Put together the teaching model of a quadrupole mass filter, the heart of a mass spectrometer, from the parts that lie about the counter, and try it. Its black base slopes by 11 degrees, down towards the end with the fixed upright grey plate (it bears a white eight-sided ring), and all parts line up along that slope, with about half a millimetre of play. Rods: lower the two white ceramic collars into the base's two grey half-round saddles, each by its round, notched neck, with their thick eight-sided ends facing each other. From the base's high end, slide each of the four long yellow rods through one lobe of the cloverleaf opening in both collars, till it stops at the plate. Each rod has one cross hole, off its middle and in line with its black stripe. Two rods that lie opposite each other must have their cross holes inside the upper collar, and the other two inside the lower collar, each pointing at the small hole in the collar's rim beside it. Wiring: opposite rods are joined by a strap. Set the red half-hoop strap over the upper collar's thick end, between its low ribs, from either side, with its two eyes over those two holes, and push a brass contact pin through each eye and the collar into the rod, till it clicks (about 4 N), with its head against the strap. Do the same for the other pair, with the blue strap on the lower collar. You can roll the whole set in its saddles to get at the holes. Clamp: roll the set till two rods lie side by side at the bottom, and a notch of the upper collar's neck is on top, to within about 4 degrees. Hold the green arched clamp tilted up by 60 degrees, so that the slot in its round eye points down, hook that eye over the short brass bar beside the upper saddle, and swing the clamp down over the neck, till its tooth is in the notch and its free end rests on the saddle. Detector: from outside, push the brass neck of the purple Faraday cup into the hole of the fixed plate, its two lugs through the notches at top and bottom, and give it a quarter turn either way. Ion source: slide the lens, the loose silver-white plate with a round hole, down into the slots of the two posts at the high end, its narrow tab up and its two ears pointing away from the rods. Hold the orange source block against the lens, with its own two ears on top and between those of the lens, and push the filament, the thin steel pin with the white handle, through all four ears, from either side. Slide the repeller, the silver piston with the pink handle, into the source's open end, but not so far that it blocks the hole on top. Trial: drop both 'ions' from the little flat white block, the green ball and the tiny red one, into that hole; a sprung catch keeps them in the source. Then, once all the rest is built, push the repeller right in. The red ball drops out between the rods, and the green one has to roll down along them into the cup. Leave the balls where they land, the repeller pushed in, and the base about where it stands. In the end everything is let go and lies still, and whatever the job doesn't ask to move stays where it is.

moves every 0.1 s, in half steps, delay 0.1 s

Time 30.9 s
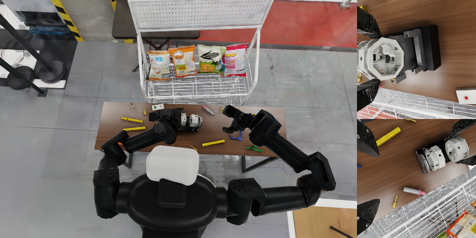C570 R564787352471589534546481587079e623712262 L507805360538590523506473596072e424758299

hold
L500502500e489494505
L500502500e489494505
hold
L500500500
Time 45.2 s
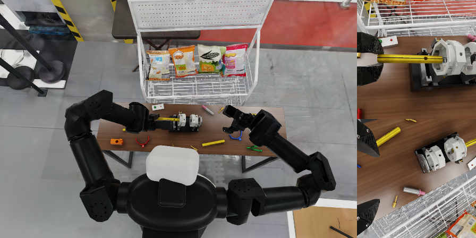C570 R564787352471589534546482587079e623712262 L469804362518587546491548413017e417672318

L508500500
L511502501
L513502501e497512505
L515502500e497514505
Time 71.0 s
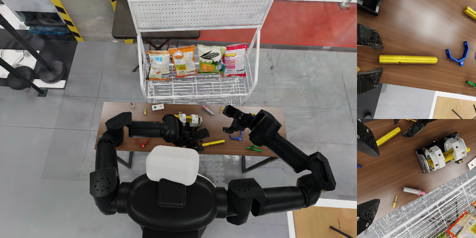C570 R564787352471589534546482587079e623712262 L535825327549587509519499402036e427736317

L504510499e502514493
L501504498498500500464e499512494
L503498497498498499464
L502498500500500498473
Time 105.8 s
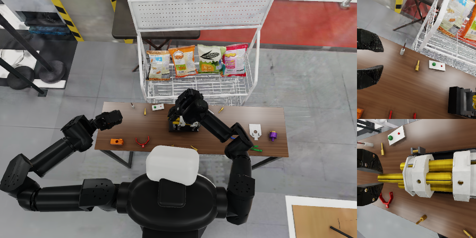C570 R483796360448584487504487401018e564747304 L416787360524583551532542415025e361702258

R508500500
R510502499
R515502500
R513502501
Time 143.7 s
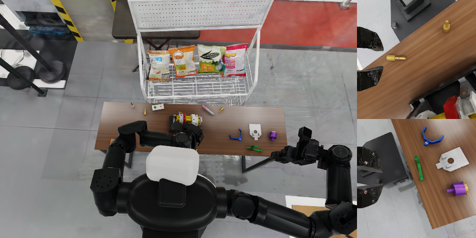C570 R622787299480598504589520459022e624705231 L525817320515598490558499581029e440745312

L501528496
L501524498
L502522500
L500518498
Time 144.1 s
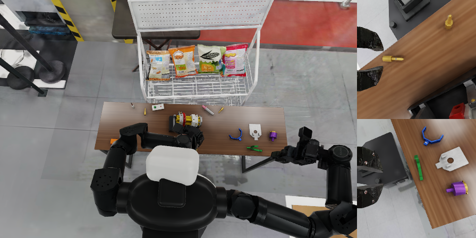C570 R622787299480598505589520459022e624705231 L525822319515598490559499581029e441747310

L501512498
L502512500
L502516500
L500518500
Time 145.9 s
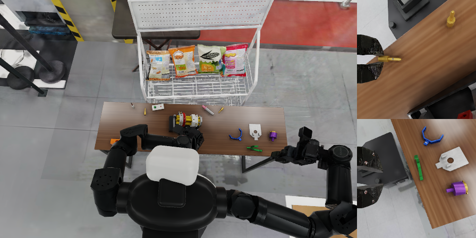C570 R622787299480598505589520459022e624705231 L525822319515598490562498578011e438747310

L481454523511532493490
L468470529511534493490
L470476528513534493490
L466484529513534493490
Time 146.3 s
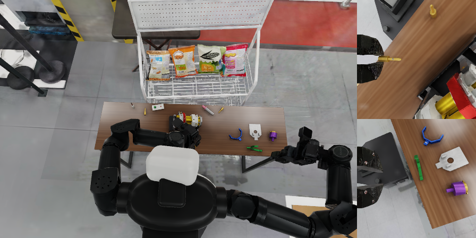C570 R622787299480598505589520459022e624705231 L522815322519598493578490562011e430742314

L468486529513534493490
L466490529513532493490
L468490529511534493490
L467492531511534493490
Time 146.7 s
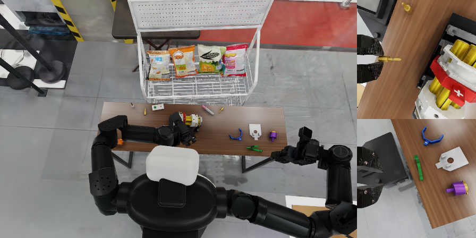C570 R622787299480598505589520459022e624705231 L517813326523597495590480538011e418737315

L464492536513532493490
L462494537513530495490e455482493
L465494534511526495490e465486492
L476496527507518496490
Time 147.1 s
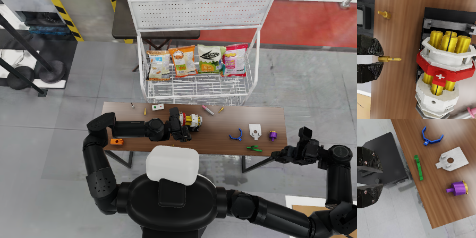C570 R622787299480598505589520459022e624705231 L511811331528596497595473513011e410732315

L481496523505512497490
L485494520505510497490
L482496519504508499490
L486496518504508499490
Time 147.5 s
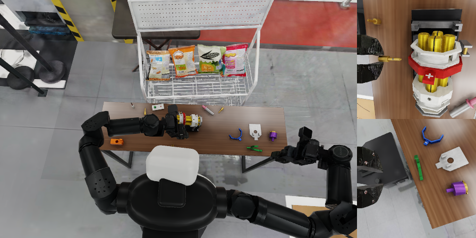C570 R622787299480598505589520459022e624705231 L507810334530595497595470502012e406729314

L487496516504508499490
L487496516504506499490
L487496516504506499490
L491496513
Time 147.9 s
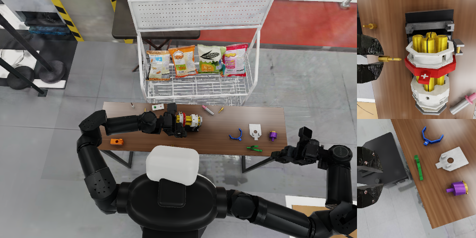C570 R622787299480598505589520459022e624705231 L505809336531595497595469495012e404728314

L494498510
L497500505
L497500505
L499500504
hold
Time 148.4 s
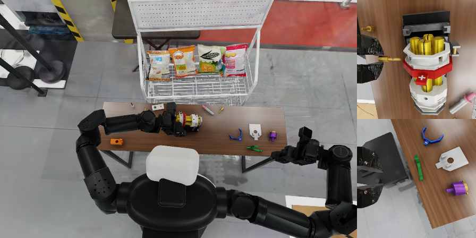C570 R622787299480598505589520459022e624705231 L504809337531595498595469494012e404727314

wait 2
L500498506498502499490
L500496508
L501496512
L504496507
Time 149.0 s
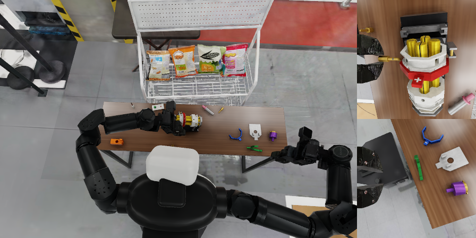C570 R622787299480598505589520459022e624705231 L504809338531595496595469494012e404726314

L504496507
L504496507
L504496507
L501498506
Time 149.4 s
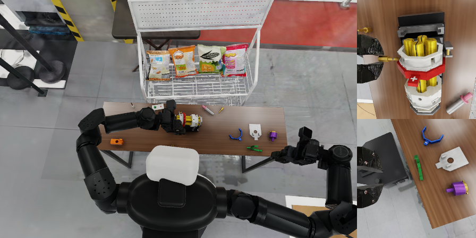C570 R622787299480598505589520459022e624705231 L504809339531595496595469493012e404726315

L502496510
L503496512
L502496514
L501498512
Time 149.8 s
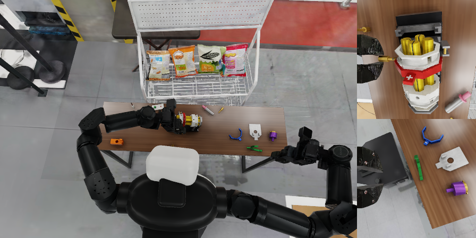C570 R622787299480598505589520459022e624705231 L504808341531595496595468493012e405726315

L501498510
L501498510e506510499
L501498510e506510499
L501500506
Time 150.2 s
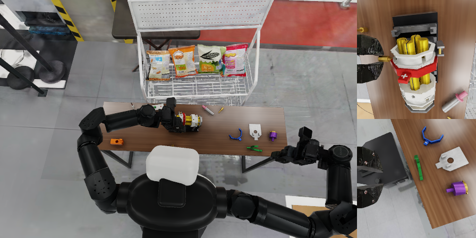C570 R622787299480598505589520459022e624705231 L504808342531595496595468493011e405726315

L502500508
L500498508
L500498508
L501498512
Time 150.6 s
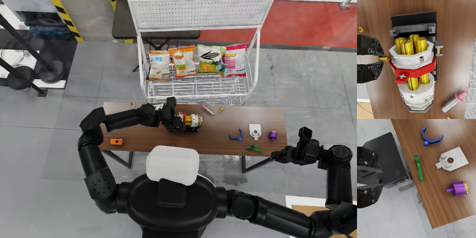C570 R622787299480598505589520459022e624705231 L504808343532595496595468493011e406726315

L500498515
L500500500
L500500500
hold
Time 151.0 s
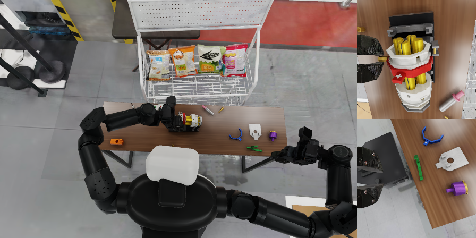C570 R622787299480598505589520459022e624705231 L504808344532595496595468493011e406726316

hold
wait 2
L500500498
L499500496
L499500496
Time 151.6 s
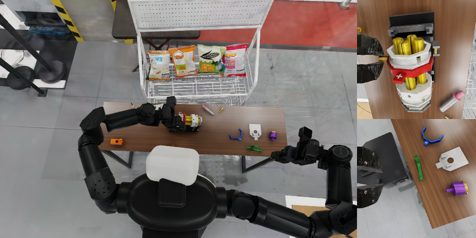C570 R622787299480598505589520459022e624705231 L504808344532595496595468493011e406726316

L499500496
hold
hold
hold
L500502498502502500490
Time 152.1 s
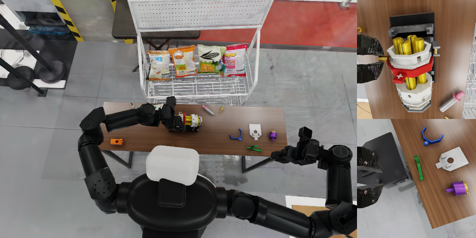C570 R622787299480598505589520459022e624705231 L504808344532595497595468493011e406726315

L500504500504502501490
L500504502506502500490
L500504502506502500490
L499502504
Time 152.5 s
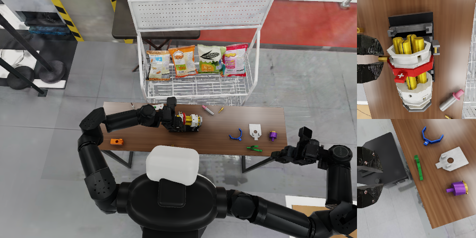C570 R622787299480598505589520459022e624705231 L504808344531595499595469491011e406727315

L500500506
L500500508
L500500508
L501500510
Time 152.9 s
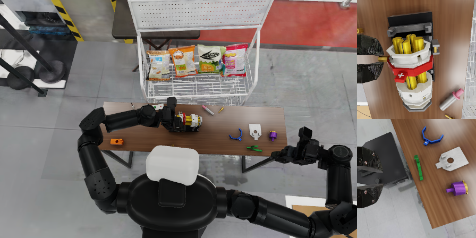C570 R622787299480598505589520459022e624705231 L504808344531595500595469490011e406726315

L501500512
L499500513
L500500500
L500500500
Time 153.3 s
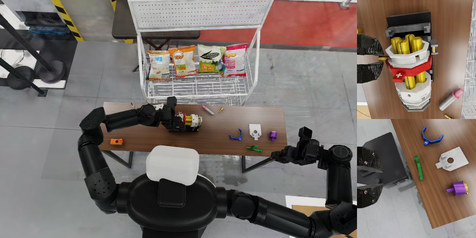C570 R622787299480598505589520459022e624705231 L504808345531595500595469490011e406726315

hold
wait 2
L500500498
L499502496
L500502492
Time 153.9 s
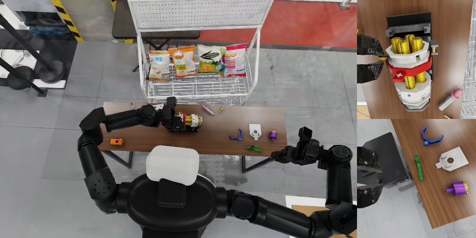C570 R622787299480598505589520459022e624705231 L504808345531595500595469491011e406726315

L499502490
L500502492
L501502496
hold
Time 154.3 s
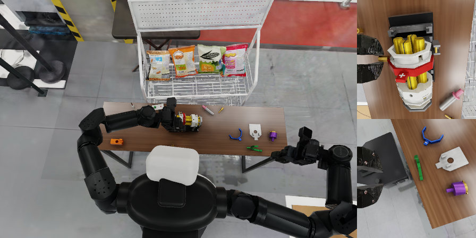C570 R622787299480598505589520459022e624705231 L504808344531595500595469491011e405727315

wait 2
L500500498494502500490
L500500498490500501490
L501498506492498500490
L502498508492498500490
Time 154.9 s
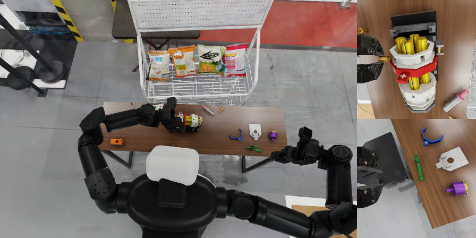C570 R622787299480598505589520459022e624705231 L504808343531595495594468491011e406726315

L500500500500500500490
L500500500500500500490
hold
hold
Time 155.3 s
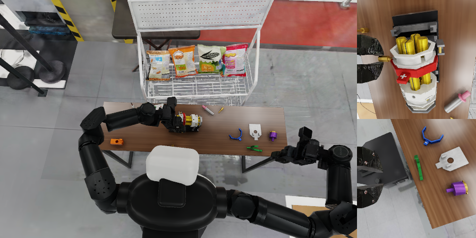C570 R622787299480598505589520459022e624705231 L504808342531595493594468492011e407726316

L501500504
L501500504
L500500506
L500500508500498500490
L501498510
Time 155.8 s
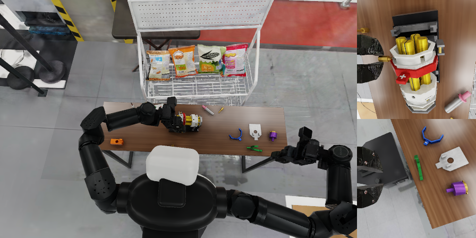C570 R622787299480598505589520459022e624705231 L504808342531595493594468492011e407726316

L501500510502496500490
L501500510
L501498510
L499498513
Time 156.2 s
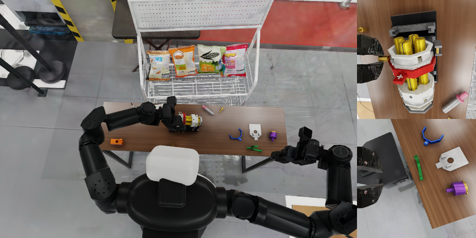C570 R622787299480598505589520459022e624705231 L504808343531595493595468493011e407726316

L499498513
L501498512e503510497
L501498510e503512497
L500500508
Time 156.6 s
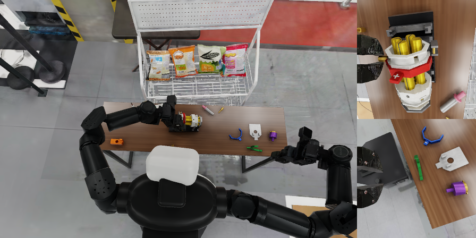C570 R622787299480598505589520459022e624705231 L504808345531595493595468493011e408727316

L500500508
L499500511
L499498513
L499498513
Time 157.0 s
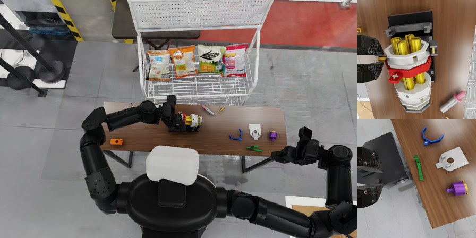C570 R622787299480598505589520459022e624705231 L505808345532595493594468493011e408728316

L499498513
L499498511
L499498511
L499498511
L499498511
L499498511
L499498511
L500498508
L499500504
L500500502
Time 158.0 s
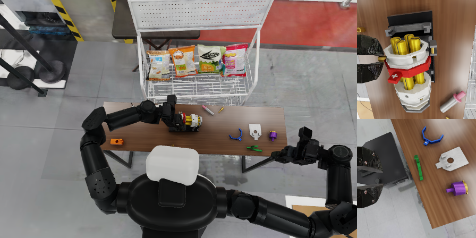C570 R622787299480598505589520459022e624705231 L505808345532595493594468493011e408728316

L500500498
L501500496
L500500494500502500490
L500500494
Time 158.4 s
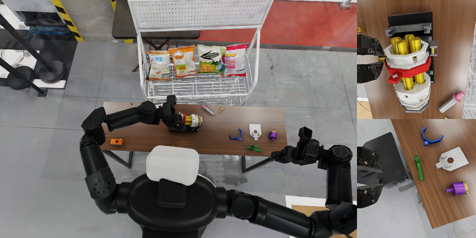C570 R622787299480598505589520459022e624705231 L505808345531595494595468494011e408728316

L501500496
hold
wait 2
L500500498502500500490
L500500500504500499490
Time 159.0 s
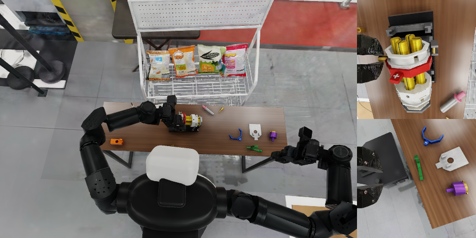C570 R622787299480598505589520459022e624705231 L505808345531595494595468493011e408728316

L499500502506500500490
L499500502508500500490
L499500504
L500498506
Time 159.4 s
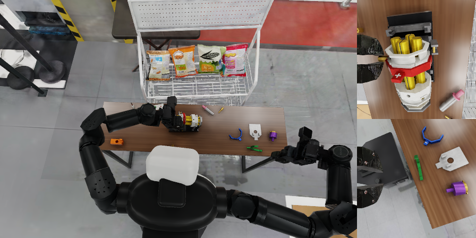C570 R622787299480598505589520459022e624705231 L505808345531595498595469491011e407728315

L500498506
L498498509
L499498511
L499498513
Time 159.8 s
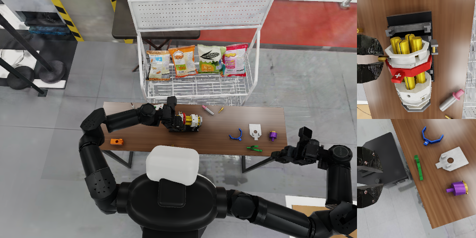C570 R622787299480598505589520459022e624705231 L504808345531595498594469491011e407728315

L499498513
L500498515
L500498515
L500498515
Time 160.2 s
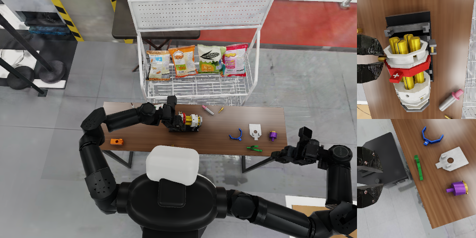C570 R622787299480598505589520459022e624705231 L504808346531595497594469491011e407728315

L499498511
L501498510
L501498510
L499498511
L499498511
L501498510
L501498510
L499498511
L500498508502498500514
L501500504500500500510
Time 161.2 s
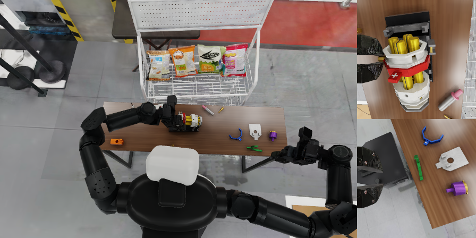C570 R622787299480598505589520459022e624705231 L504808346531595497594469491012e407728315

L501500504500500500508
hold
hold
hold
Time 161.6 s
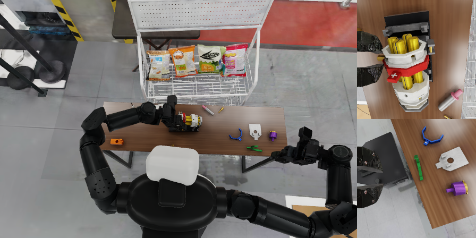C570 R622787299480598505589520459022e624705231 L505808346531595497594469490020e407727316

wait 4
R485506522500502500507 L490470502
R472512544500502498507 L482442502
R473510534500500498506 L485450506
R471510534500500498500 L481458507506504500500
R465514548499504496500 L470458503511510503500
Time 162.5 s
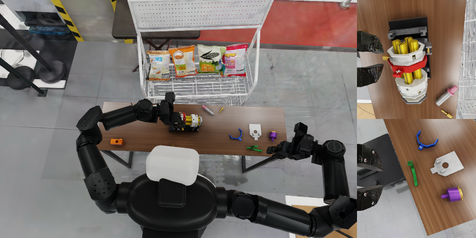C570 R619789306481598505588519457028e625704235 L502800347531595498594469490020e404724315

R453514559501502496500 L465448509513512503500
R469510533 L479466505509508502500e482492492
R471508532500502498500 L473478507511510503500e481496490
R464510546501504496500 L464486503513514503500
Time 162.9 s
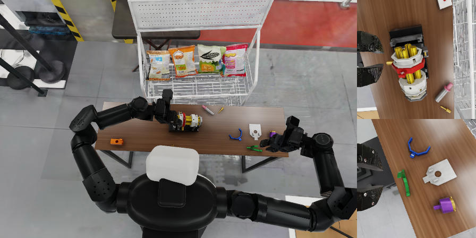C570 R613791315484598506588517455029e626704240 L497793348529596503594472481020e400720314

R453512557501502496500 L455482509516516504500
R468508535 L471486509511510503500
R470508536501502496500 L473490509511510503500
R465512548500506494500 L465492507514514505500
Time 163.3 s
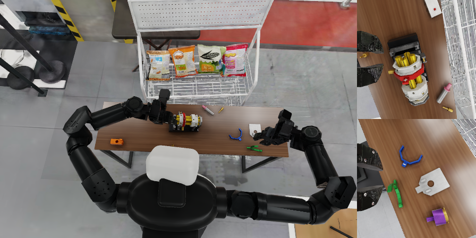C570 R606792325487599508587515453029e626704247 L490790349527596508592476470020e395718312

R451512558500504494500 L457492511516516504500
R470508535 L473494507511510501500
R470508535501502498500 L473494507511510503500
R465512548501506496500 L467496506514514505500
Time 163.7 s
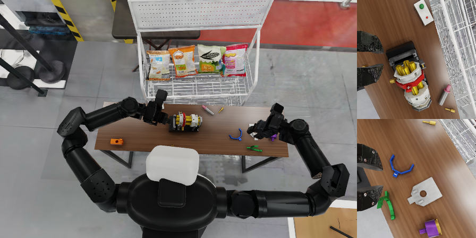C570 R600794335491599509585512450029e625704256 L483789351526596515590482460020e391716310

R453512557500504494500 L459496510516516504500
R470508535 L472496505511510503500
R471510534501504496500 L472496505511510503500
R467514548500506494500 L467496506514514505500
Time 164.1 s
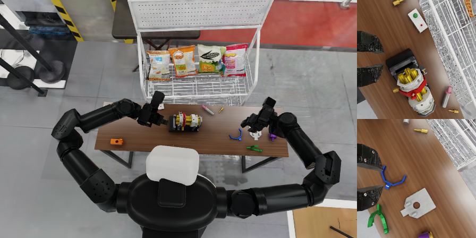C570 R593796344495599510584510447029e623704265 L477789352525595521586489450020e387715307

R455514557500504494500 L455498511516516504500
R476508537501504496500 L473496507511510501500
R478510536501506496500 L468498506511508503500
R472514551500508494500 L462500505514514505500
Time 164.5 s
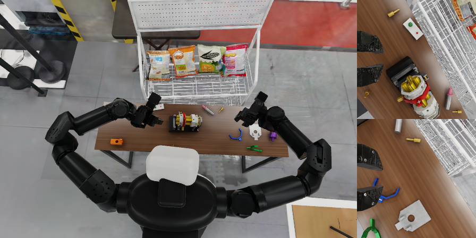C570 R586798354499599511583507444029e620704275 L471789355525593527581496442020e383713303

R459516560500506494500 L452500508516516504500
R479510538 L468498506511510503500
R481512538501504496500 L466496504509508504500
R473516550503506495500 L458496506511512503500
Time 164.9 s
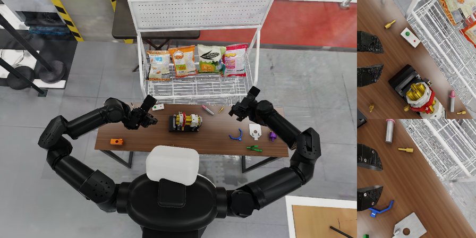C570 R580801363503599512581505441029e614705285 L464788356525591534575504434020e378712298

R461518559501506496500 L445494512514514505500
R479512540501504496500 L464496505509508504500
R481516540501504496500 L485498500
R479524547501506496500 L499500496
